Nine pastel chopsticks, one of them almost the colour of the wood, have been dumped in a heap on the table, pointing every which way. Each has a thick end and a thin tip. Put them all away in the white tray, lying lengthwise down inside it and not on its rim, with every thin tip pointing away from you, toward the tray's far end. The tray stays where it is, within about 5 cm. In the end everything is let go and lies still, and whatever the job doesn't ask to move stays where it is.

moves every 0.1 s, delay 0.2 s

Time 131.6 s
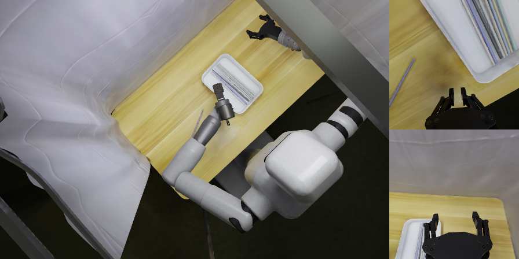C588 R559782369439558554565497576072e672765308 L536846281513599504596487525016e483770215

L470501477500512503500
L472502477499512502500
L472502477499512503500e487479483
L473502477500512503500e487477483
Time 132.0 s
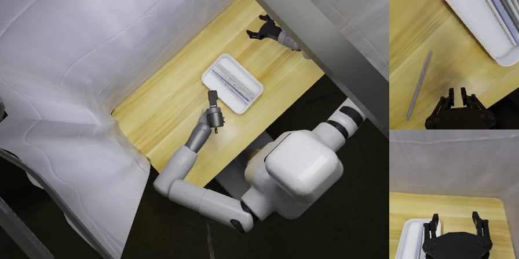C588 R559782369439558554565497576072e672765308 L522848271509600501599491505016e476762207

L470501477500512503500
L471502475499512503500
L473502476499511502500
L475502477500511502500e494490475
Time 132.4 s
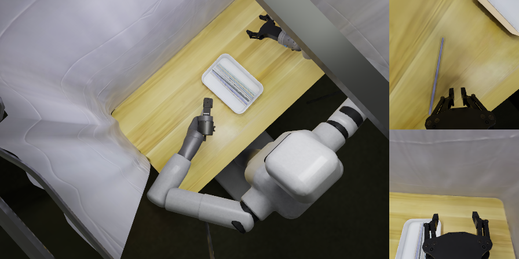C588 R559782369439558554565497576072e672765308 L511849263504600500599496489016e472758199

L476502478500510502500e494485478
L479501480500509502500
L483500485500507501500
L489504489500505501500e496484495
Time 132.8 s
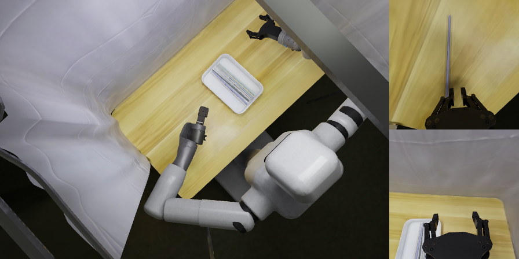C588 R559782369439558554565497576072e672765308 L502850254501600500596498474016e470754191

L491506492500504501500e497484501
L493507494500504501500
L494505496
L495505496500501500500
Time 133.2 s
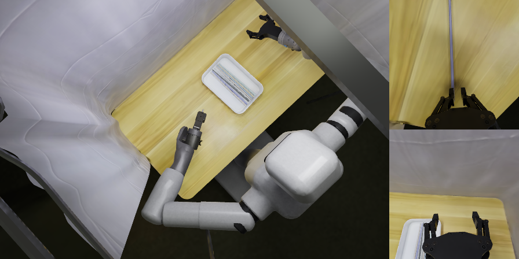C588 R559782369439558554565497576072e672765308 L498852251501600499594499467016e469750189

L494504497501501501500e498483507
L494504497501502501500e498480510
L492503497500503502500
L496502498
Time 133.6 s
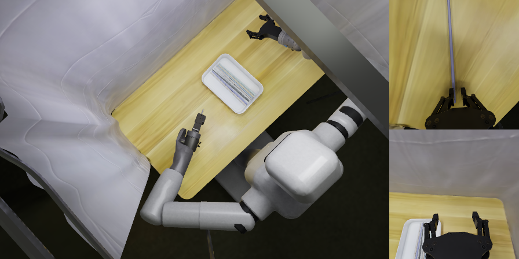C588 R559782369439558554565497576072e672765308 L496855249500600500594500465016e469747190

hold
L499500502e500493504
Le500493504
L498499501
